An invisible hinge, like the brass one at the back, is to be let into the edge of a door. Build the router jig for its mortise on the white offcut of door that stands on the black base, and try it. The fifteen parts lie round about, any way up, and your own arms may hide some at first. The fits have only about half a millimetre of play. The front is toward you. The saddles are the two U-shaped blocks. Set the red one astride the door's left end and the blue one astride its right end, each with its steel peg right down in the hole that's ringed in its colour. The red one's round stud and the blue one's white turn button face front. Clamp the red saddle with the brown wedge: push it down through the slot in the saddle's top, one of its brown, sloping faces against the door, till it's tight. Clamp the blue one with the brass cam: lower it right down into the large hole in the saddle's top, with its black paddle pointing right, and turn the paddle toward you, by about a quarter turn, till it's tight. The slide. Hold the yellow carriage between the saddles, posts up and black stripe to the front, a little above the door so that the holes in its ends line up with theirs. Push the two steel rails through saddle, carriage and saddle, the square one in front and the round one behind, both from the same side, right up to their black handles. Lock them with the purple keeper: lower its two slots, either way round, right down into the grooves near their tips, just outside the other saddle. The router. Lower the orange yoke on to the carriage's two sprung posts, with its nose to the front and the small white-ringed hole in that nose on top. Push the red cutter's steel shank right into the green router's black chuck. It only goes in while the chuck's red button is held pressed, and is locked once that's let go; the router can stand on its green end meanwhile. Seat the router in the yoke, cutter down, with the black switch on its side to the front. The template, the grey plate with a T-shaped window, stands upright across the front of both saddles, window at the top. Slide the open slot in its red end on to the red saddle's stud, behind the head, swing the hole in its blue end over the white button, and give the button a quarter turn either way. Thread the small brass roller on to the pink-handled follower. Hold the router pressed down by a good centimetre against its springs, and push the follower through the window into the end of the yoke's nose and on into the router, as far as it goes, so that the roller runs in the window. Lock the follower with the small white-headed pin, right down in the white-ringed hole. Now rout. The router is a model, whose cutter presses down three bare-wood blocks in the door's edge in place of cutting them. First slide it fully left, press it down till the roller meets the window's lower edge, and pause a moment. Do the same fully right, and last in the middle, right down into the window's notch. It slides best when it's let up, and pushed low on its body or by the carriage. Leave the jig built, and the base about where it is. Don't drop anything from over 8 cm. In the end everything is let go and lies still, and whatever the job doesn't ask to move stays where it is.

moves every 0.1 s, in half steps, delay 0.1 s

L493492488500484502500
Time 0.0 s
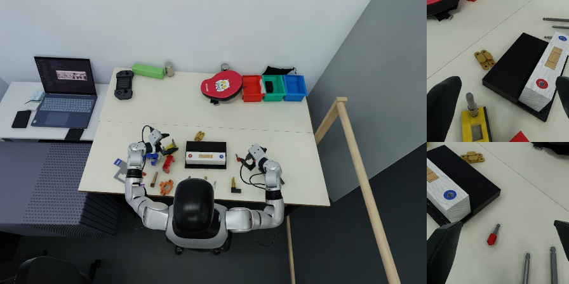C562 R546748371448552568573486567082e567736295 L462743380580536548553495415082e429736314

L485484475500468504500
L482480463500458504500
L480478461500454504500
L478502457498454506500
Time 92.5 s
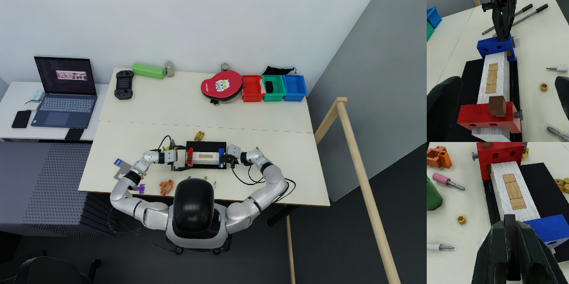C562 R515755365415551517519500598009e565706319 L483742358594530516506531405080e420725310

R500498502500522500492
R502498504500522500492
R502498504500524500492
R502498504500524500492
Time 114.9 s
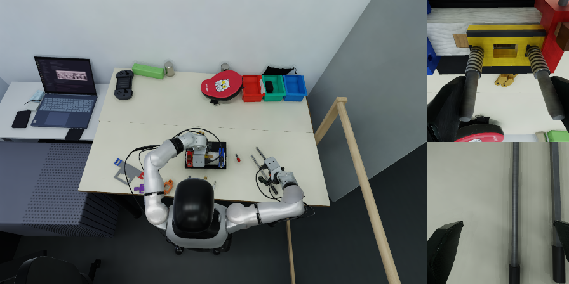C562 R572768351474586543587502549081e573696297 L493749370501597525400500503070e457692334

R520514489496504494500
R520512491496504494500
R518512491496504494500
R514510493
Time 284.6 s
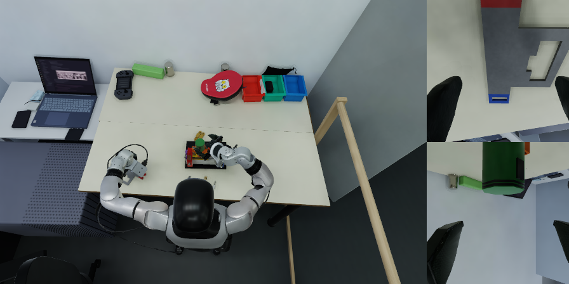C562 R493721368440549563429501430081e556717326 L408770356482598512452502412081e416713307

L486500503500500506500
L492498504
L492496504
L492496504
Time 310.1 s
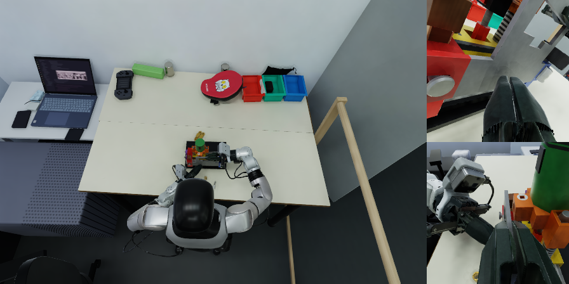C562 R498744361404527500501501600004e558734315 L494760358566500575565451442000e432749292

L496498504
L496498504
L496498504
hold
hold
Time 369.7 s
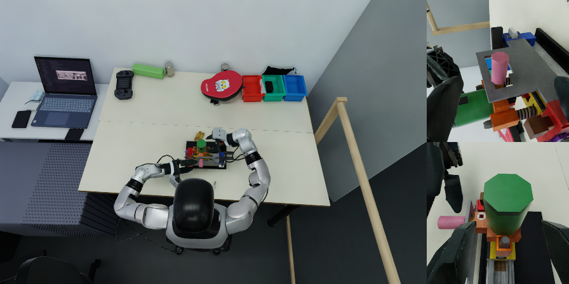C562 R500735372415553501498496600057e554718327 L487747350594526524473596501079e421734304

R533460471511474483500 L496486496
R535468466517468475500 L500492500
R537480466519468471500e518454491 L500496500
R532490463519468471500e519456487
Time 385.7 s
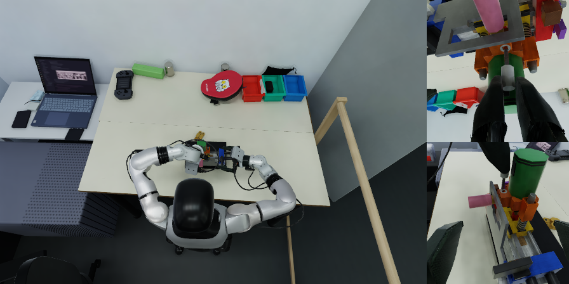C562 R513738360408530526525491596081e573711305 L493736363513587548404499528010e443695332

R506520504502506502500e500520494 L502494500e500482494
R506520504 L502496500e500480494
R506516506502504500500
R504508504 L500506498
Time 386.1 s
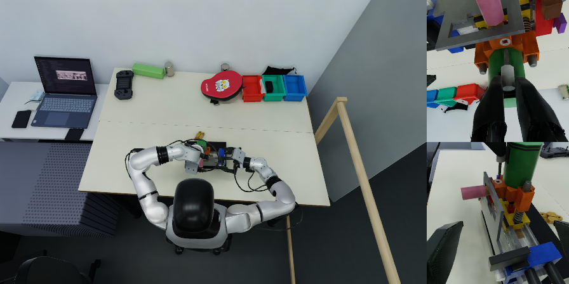C562 R515742361409529530529491595081e573714304 L493735363513586550404498529010e443693331

R500506498 L502500498
R498504496 L502498500
R498504496
R498504496
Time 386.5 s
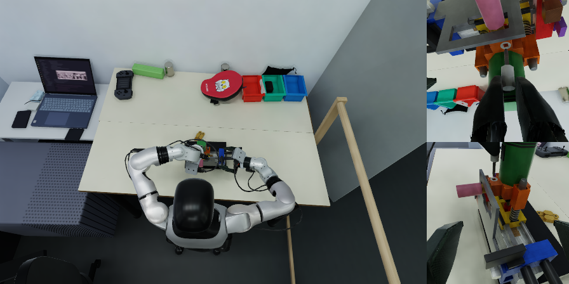C562 R515742362410529532530490595081e573714304 L493736363513586549404499529010e443693331

R498504496
R498502496
R498502496
hold
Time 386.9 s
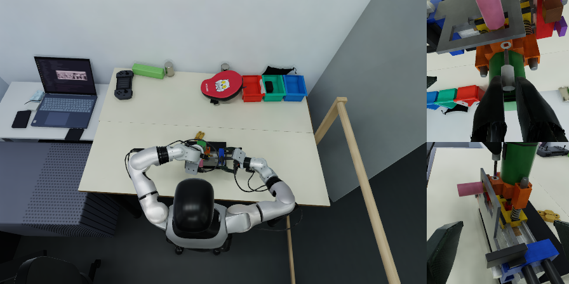C562 R515743361410529531530490595081e573715304 L493735363513586549404499529010e443693331

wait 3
L500504500
L498506500
L498506500
L498506500
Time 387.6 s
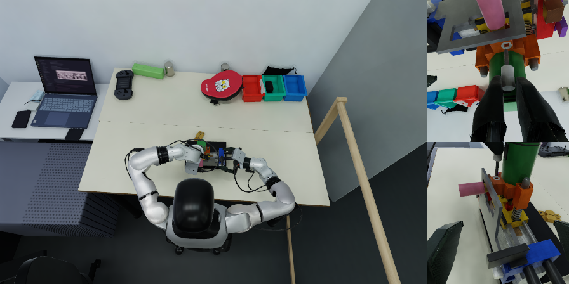C562 R515743361409529531529490595081e573715304 L493736363514586548404499529010e443693331

hold
hold
hold
hold
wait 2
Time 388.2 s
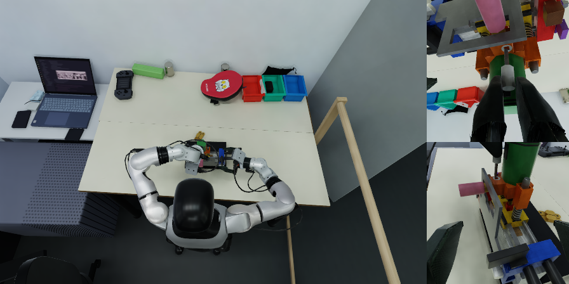C562 R515743361409529531529490595081e573715304 L493736363514587548404499529010e443693331

hold
L500500502500500498490
L500498502
hold
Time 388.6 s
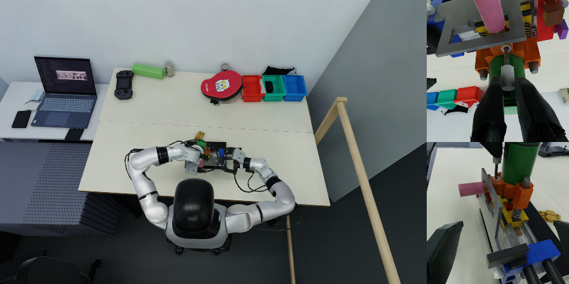C562 R515743361409529531529490595081e573715304 L493736363514586548404499529010e443694331

hold
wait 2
L502498500502498498490
L502500500
L502502500
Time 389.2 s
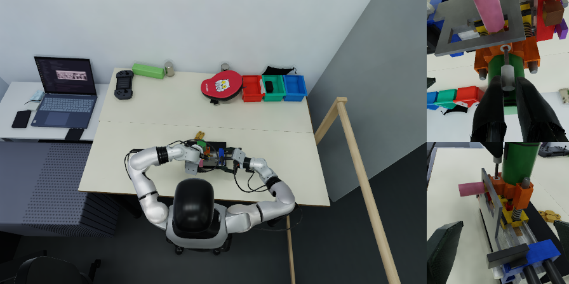C562 R515743361409529531529490595081e573715304 L493736363514586548404500528010e442694331

hold
L500504502
L500506500
L500508500
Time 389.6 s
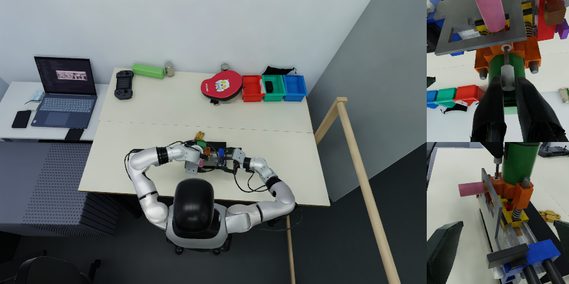C562 R515743361409529531529490595081e573715304 L493737363514586549404500528010e442694331

L500510500
L500508500
L500506500e502492498
L500504498e502492498
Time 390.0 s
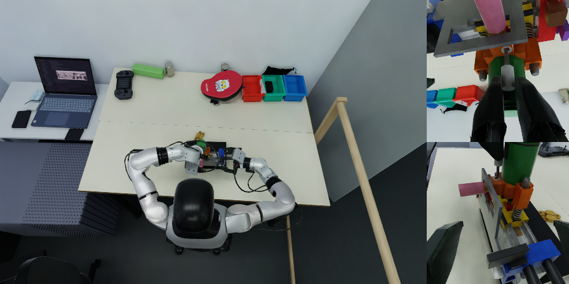C562 R515743361409529531529490595081e573715304 L493737363515586549404500528010e442694331

L500504498
hold
hold
hold
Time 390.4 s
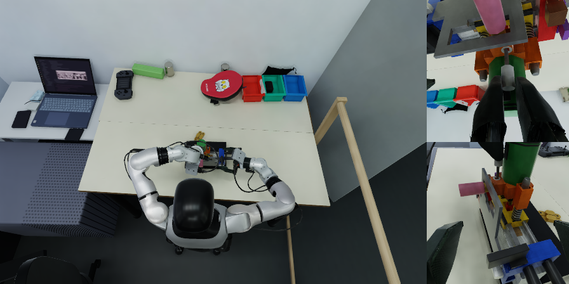C562 R515743361409529531529490595081e573715304 L493737363514586550404500528010e442693331

hold
hold
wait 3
L500502500496500502490
L500504500492500502490
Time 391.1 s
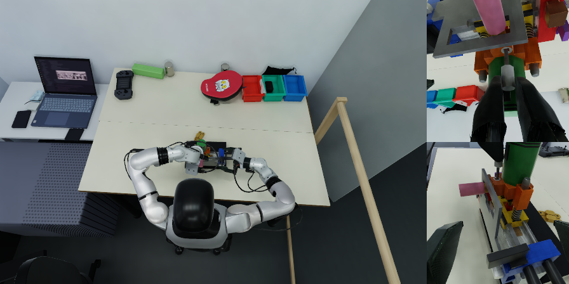C562 R515743361409529531529490595081e573715304 L493738363514586549404500528010e443694331

L500508500494502502490
L500512500
L500516500
L500518500
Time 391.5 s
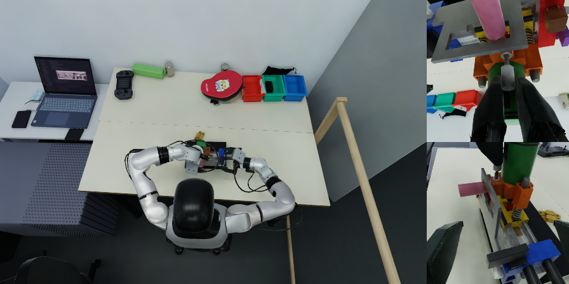C562 R515743361409529531529490595081e573715304 L493739363514588546404500528010e443694332

L502512500
L502512500
L502514500
L502512498
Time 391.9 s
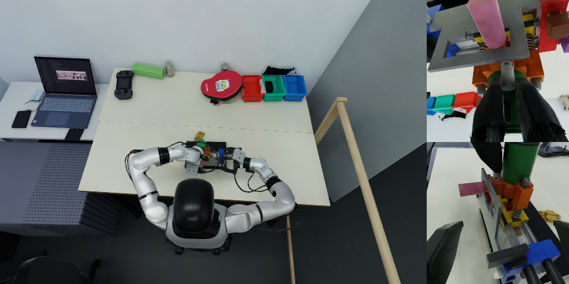C562 R515743361409529531529490595081e573715304 L493742363514588546404501528010e443695332

L502508498
L502504498
L500504498
L500504498
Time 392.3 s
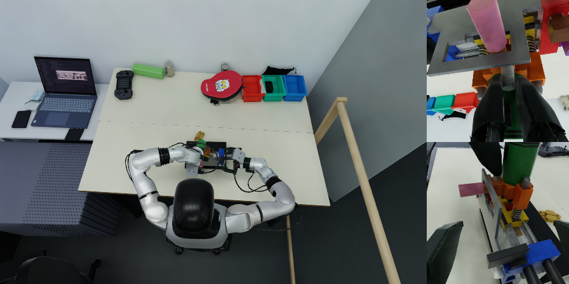C562 R515743361409529531529490595081e573715304 L493743363514587547404500528010e443696332

L500504498
hold
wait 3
L500500500498500500514
L500500500500500500509
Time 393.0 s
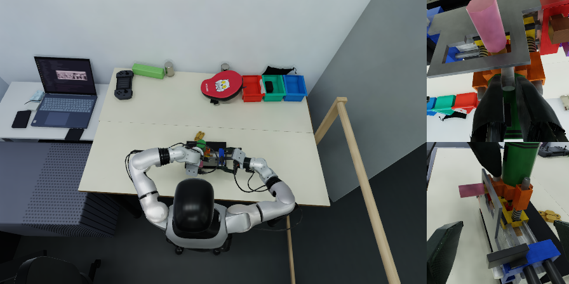C562 R515743361409529531529490595081e573715304 L493743363514587547404500528011e443696332

L500500502500500500506
L500496504
L500496504
L500496502
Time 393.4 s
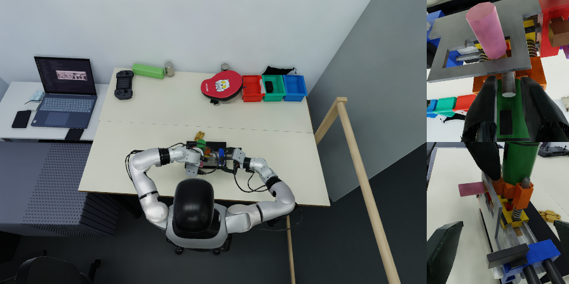C562 R515743361409529531529490595081e573715304 L493743363514588546404500529019e443696332

L500496502
L500496502
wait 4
R494496490508488494460 L500480494500500500524
R485494481513476485460 L497460486500500500524
R481490475517466479460 L483448471498500500513
R481492473517466477478 L470446457
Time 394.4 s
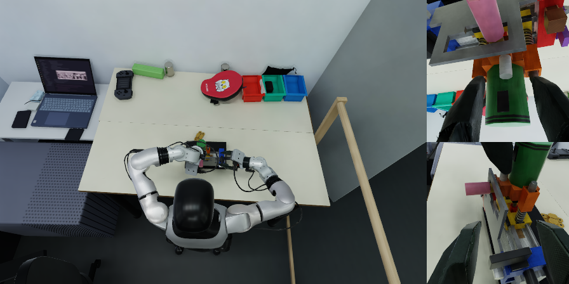C562 R514742360409531527524486596048e572714304 L493740363514587548404500528040e443694331

R487498481509476484491 L476466463
R489500480509476482500 L474484461
R489498478513472479500 L462494460
R487496477517468475500 L469496471
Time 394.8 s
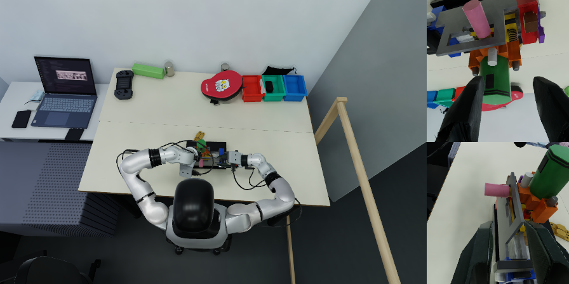C562 R511740356410541513502474597027e572712307 L486732357514587548404500527041e437690327

R489498474517466475500 L491502480
R491500476517466473500 L502504492e502488494
R495502478519468473500 L502504496e502488494
R497504480521468473500 L498510496
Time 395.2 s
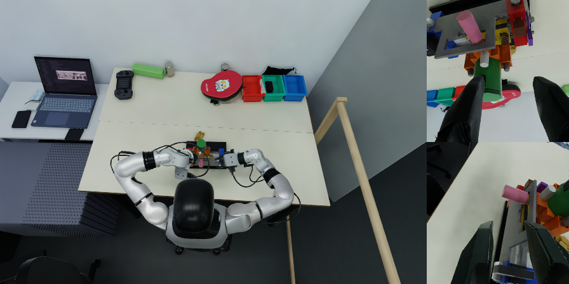C562 R509739352416554500478465591027e571710309 L484730355514586548404500529041e433689324

R499506482521468473500 L498514496
R501506484521468473500 L498506498
R503506488521470473500
R504508490523472471500
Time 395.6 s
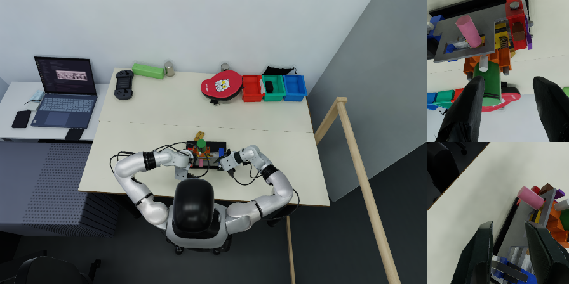C562 R509740349426567493455459580027e570708311 L483731355514587547404500528041e433688324

R506510492523472471500
R508512494525472471500
R508512496525472471500
R508512500525474471500
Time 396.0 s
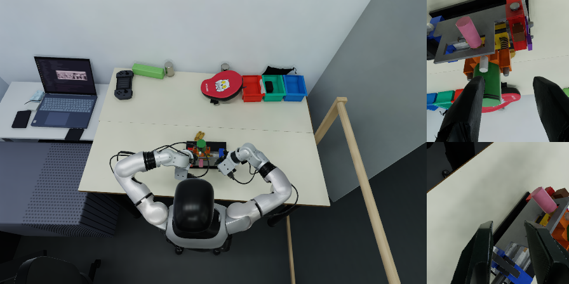C562 R510741347440579492436458565027e568707313 L483731354514587546404500528041e433688323

R510514502525474471500
R512516503527474471500
R512516505529476471500 Le502490496
R510516510529476471500 Le502490494
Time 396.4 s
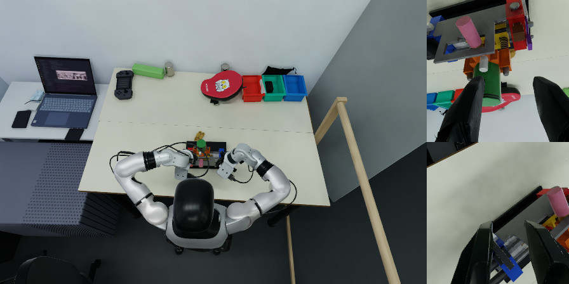C562 R512743347453588496422461549027e567705315 L483731354514587547404500528041e433688323

R511516512529478471500
R511516516531478471500
R513516515533480471500
R513514517533480473500
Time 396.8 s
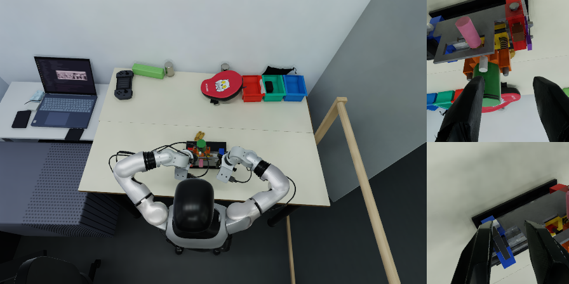C562 R514746348471595508409469529027e566705317 L483731354513588547404500528041e434687323

R511514520533480473500
R509510524535482472500
R507508524535482474500
R507504518523490483500
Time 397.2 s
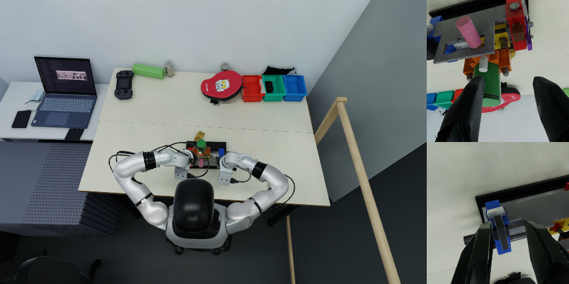C562 R516749351484596524403481512027e566705317 L483731355513588546404500528041e434687323

R505504518523492483500
R505502520525492483500
R503502518523490483500e494490506
R503500520525490483500e494490506
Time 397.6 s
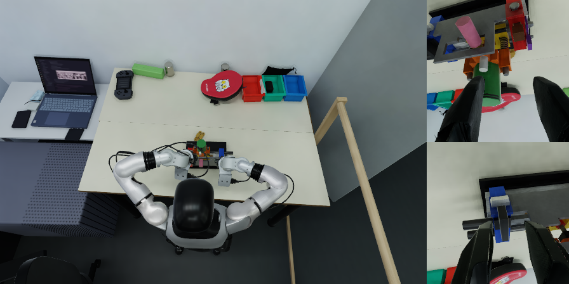C562 R517750354491593537401490503027e565705318 L483731355514587547404500528041e434687323

R503500520529490483500
R503502516525492485500
R500500510516496491500
R500500506506500496500
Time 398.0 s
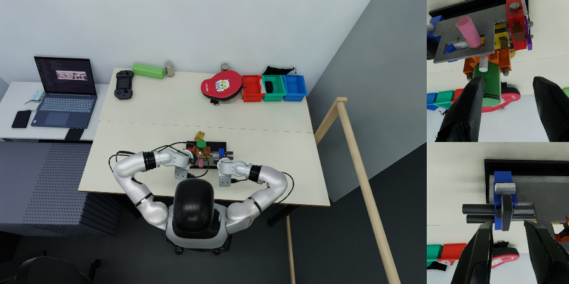C562 R517750356497587549400498497027e564704319 L483731355514587547404500528041e434687323

hold
hold
hold
hold
